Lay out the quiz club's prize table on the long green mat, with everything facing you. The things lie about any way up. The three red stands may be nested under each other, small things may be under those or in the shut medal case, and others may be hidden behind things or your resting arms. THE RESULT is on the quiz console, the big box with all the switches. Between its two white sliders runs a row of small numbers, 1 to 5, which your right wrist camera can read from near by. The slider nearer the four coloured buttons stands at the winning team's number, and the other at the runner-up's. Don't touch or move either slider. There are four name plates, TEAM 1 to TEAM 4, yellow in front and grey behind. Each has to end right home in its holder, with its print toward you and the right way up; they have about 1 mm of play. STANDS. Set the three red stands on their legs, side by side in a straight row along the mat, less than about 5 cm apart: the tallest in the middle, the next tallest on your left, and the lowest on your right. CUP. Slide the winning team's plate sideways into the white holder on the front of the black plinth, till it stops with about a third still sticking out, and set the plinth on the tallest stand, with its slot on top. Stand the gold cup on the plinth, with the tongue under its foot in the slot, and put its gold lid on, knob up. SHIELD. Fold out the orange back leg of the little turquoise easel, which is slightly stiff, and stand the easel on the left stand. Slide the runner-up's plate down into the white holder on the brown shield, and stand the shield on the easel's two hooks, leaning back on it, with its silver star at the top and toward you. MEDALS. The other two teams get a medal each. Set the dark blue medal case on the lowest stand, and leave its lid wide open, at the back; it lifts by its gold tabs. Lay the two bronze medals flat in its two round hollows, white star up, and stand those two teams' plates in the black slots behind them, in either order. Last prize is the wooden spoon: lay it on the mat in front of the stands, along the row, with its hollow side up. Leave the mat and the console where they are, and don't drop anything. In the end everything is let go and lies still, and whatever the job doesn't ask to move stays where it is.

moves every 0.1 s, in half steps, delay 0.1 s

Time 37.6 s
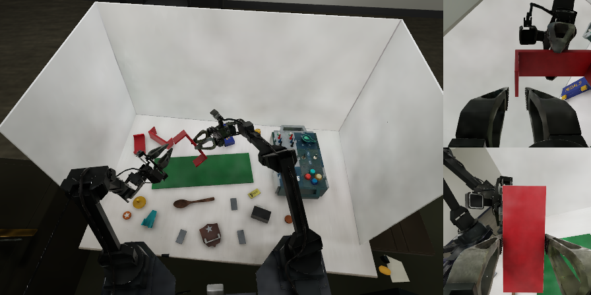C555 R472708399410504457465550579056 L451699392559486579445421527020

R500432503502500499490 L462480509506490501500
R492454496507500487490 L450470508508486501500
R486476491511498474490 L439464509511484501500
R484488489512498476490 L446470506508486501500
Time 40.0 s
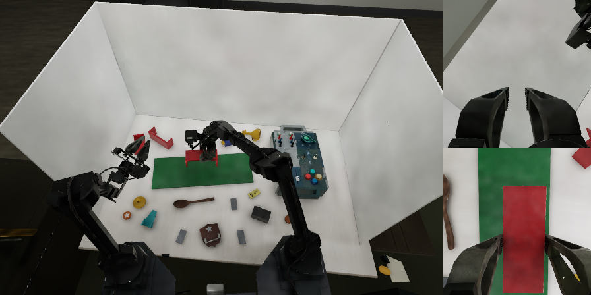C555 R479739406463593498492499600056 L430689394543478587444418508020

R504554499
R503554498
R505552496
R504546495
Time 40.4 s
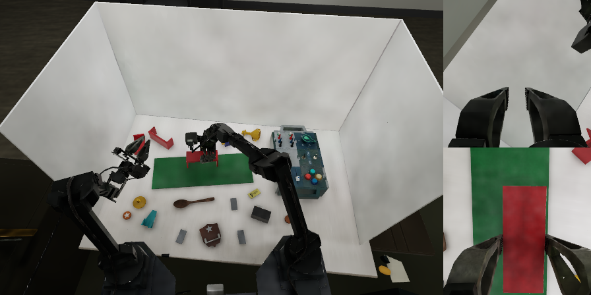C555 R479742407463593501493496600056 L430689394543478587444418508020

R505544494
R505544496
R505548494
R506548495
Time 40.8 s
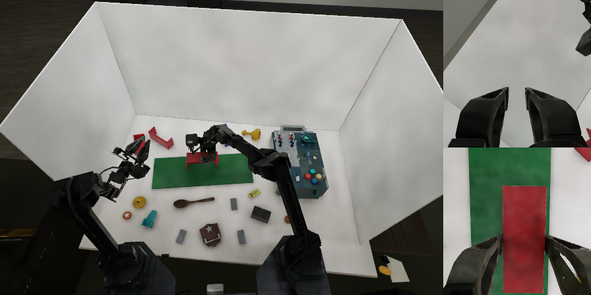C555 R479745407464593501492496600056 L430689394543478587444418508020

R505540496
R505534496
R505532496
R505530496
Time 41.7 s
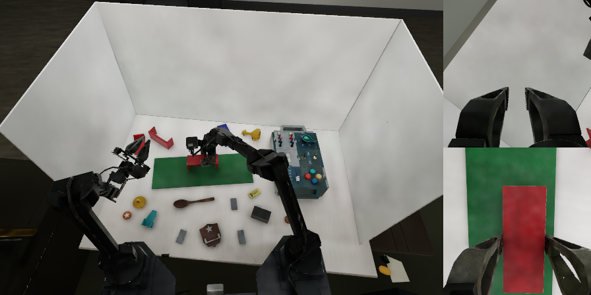C555 R479750406464593500492498600056 L430689394543478587444418508020

hold
hold
hold
R500502500500500500514
R502502499500500500511
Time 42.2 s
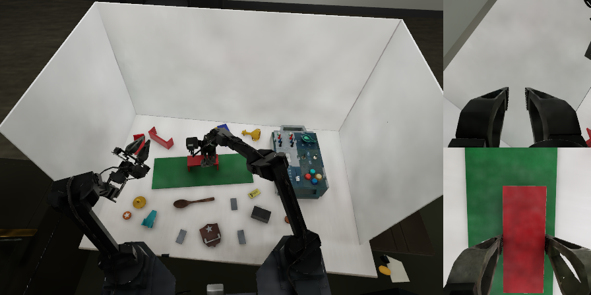C555 R479750406465594499492498600056 L430689394543478587444418508020

R500502500500500500510
hold
hold
hold
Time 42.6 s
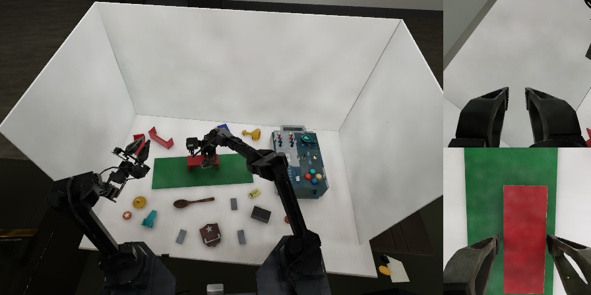C555 R479750406465594499492498600065 L430689394543478587444418508020

hold
R504492499 L491518524494494509512
R506484501 L484534548488490517512
R506482501 L485536547487492515507
R510468503 L482542549484490515500
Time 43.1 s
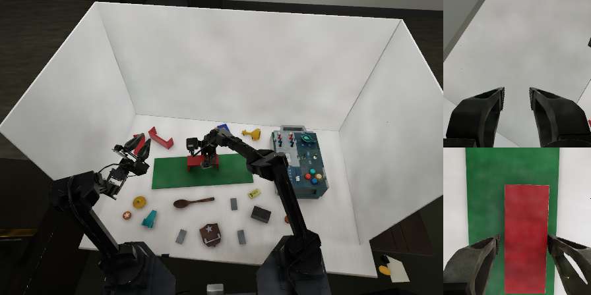C555 R480751406465594499492499600065 L428692399542484589448415509032

R511454504 L475548557483488518500
R513444507 L473550561483488521500
R512432506504498505500 L473550561480488520500
R512426503502496506500 L469552562480486520500
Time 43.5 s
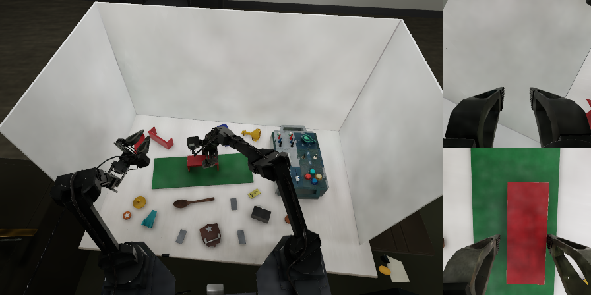C555 R482747405466594497491500600065 L424699408537497593457411514032

R508424501502496509500 L471548555482486519500
R493444490501494517500 L470546556480486520500
R478460481498488524500 L464548558479484521500
R474470479498488524500 L469542552482486519500
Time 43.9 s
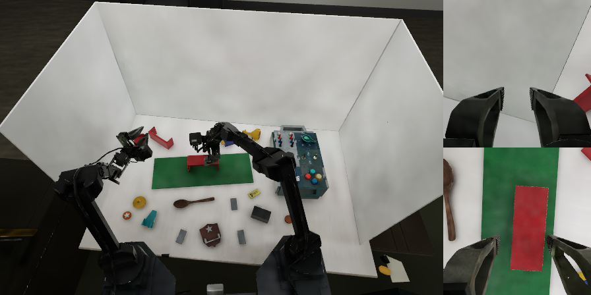C555 R482740403461592495486500599065 L419707419528512595467408521032

R470470480498490527500 L468544550482486519500
R465470481499490531500 L460546553479486521500
R469470486501494527500 L467538543482488516500
R467468487502494529500 L463538544481486517500
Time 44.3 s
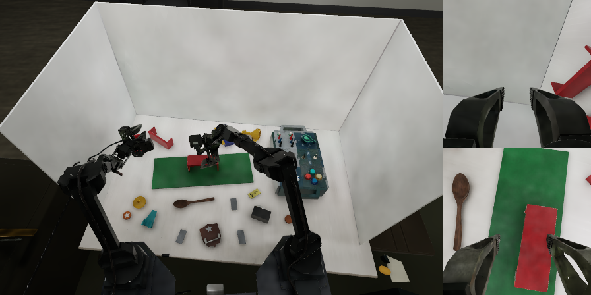C555 R477739399448585489478499597065 L413714427517527595476408530032

R465464487504492535500 L458542547476484521500
R474466492503496528500 L470532536481488515500
R475464497505500529500 L468530534479486516500
R470462498507500535500 L459536539475484519500
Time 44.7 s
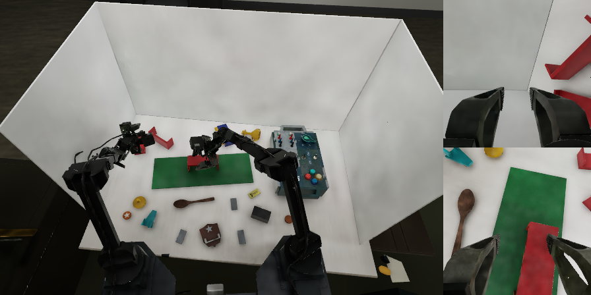C555 R472737396435575486473494596065 L407721434506540591483410541032

R467458503510502540500 L456542538469482522500
R469456506512504541500 L457544536466482521500
R474452515514510542500 L463536531465482520500
R481454522516512541500 L465534524465482520500
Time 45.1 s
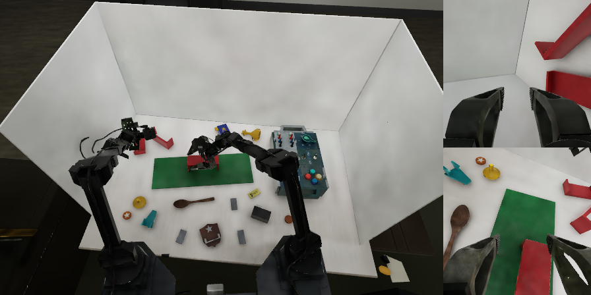C555 R466734395420560490474481595065 L400730440491557581488418556032

R489456531518518537500 L471530515463482518500
R494458538521522534500 L477526510463482514500
R499466528513518523500 L485522504463484511500
R501472514504510512500 L489520499462486509500
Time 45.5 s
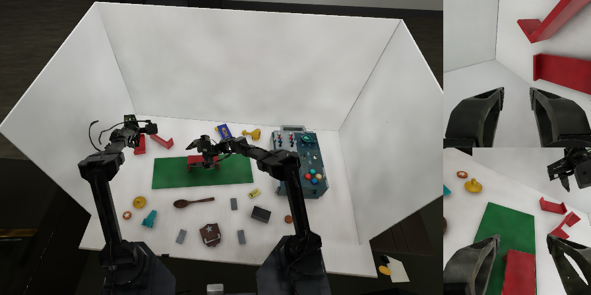C555 R464730400410543503487466593065 L395737442476573564489432573032

R502476509499504506500 L496514491462486509500
R501476504 L499512483459486509500
R500476503 L510508477459490506500
R502478506 L515504473458490504500
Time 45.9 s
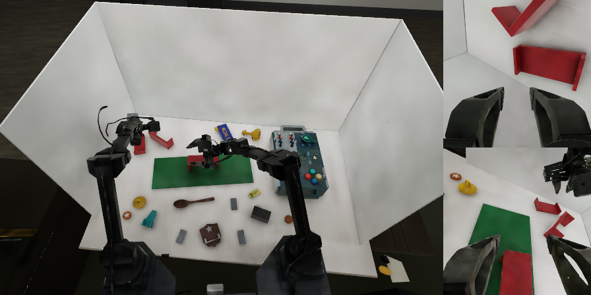C555 R464729401409541506490465593065 L394742440467585541485452587032

R501484504 L520502467458490502500
R498488501 L525500463458492502500
R498492501 L530496460459494499500
L532494460460496498500
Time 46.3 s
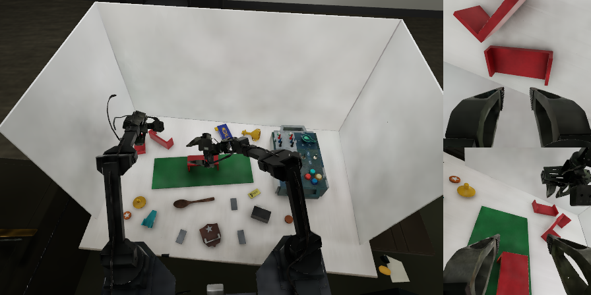C555 R464727401408540506491465593065 L397744433465592515480477595032

L522490473473496498500
L509500483484498499500
L503506490492500499500
L497510492494500499500
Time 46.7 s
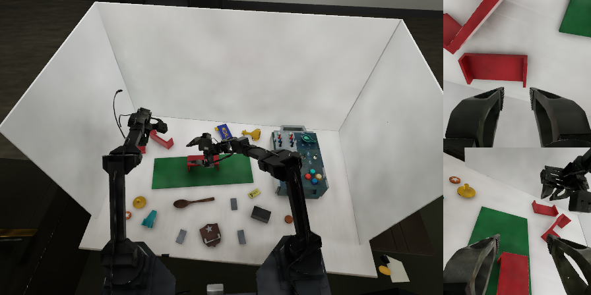C555 R464727401408540506491465593065 L401746427466594499477493597032

L495508494494500499500
L495504496494500499500
L495502496
L495502496497502500500
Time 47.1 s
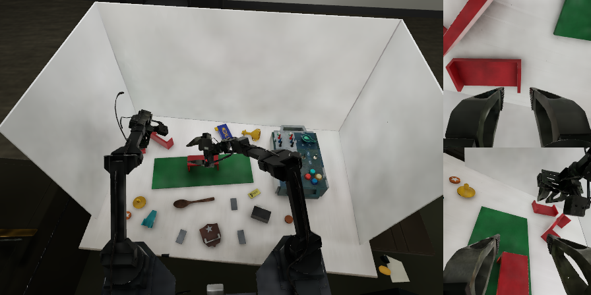C555 R464727401408540506491465593065 L401750426467594494477498597032

L496502498497502500500
L495502496
L494496499
L495488504
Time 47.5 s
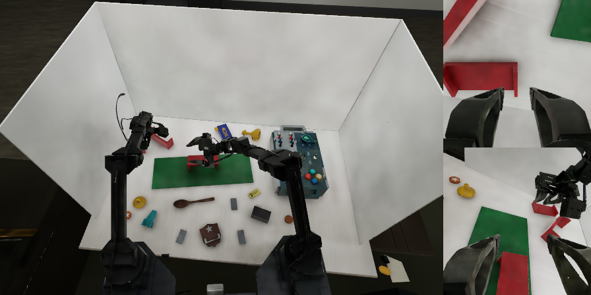C555 R464727401408540506491465593065 L402752425467594492477500597032

L494488502
L494488502
L492488503
L494490502
L494492502
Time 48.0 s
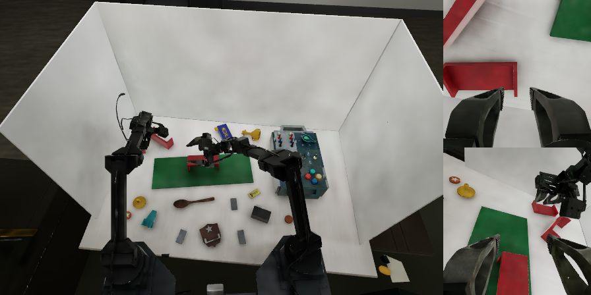C555 R464727401408540506491465593065 L402752425467594492478500597032

L497492502
L495492504
L497492502
L498492504
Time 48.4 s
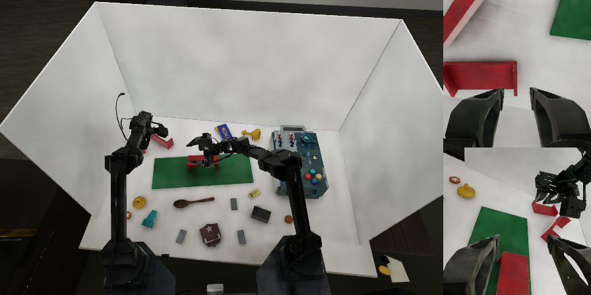C555 R464727401408540506491465593065 L401751425467594492478500597032

L500494503
L500494503
L501494502
L501496502
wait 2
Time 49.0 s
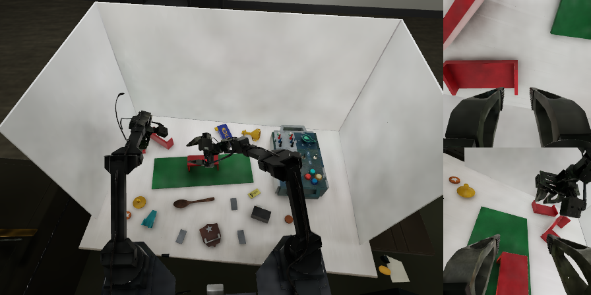C555 R464727401408540506491465593065 L401751425467594492478500597032

L501496502
hold
hold
hold
hold
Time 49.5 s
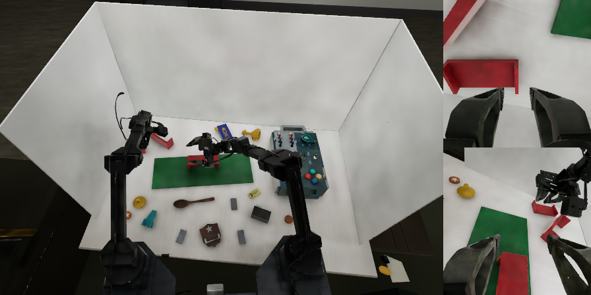C555 R464727401408540506491465593065 L401751425467594493478500597032

L493518498500498500500
L486532495497496500500
L485536494
L484542492
L487544490
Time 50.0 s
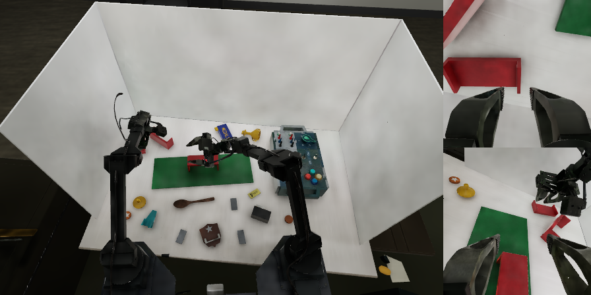C555 R464727401408540506491465593065 L399752425467594493477499597032

L493544490
L493542488
L495540486
L492542483493498500500
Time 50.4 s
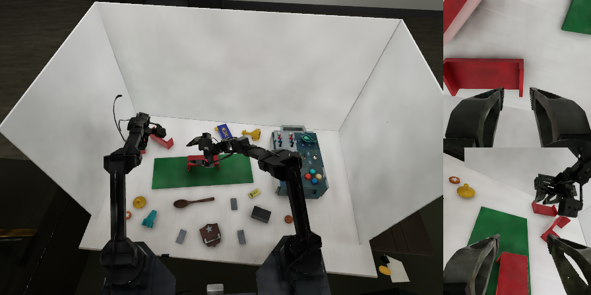C555 R464727401408540506491465593065 L398754426467594494477498597032

L491546482493498500500
L492546483494498499500
L494540482494498499500
L497534482493498500500
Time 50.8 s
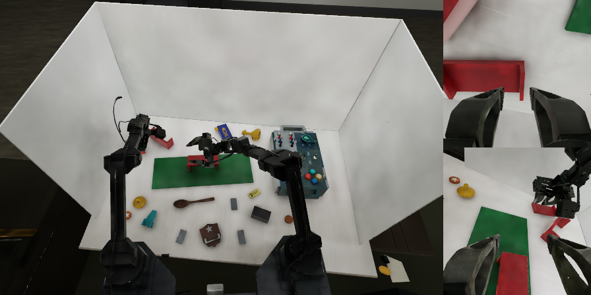C555 R464727401408540506491465593065 L397756426467594494477498597032

L498532484493498500500
L498530484493498500500
L497528487494498499500
L497528487
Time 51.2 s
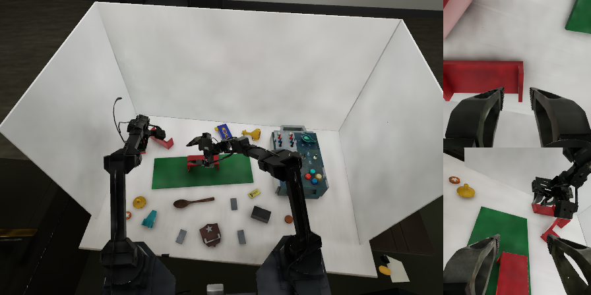C555 R464727401408540506491465593065 L397758425467594494477498597032

L498520491
L500512493
L501508494
L500504497
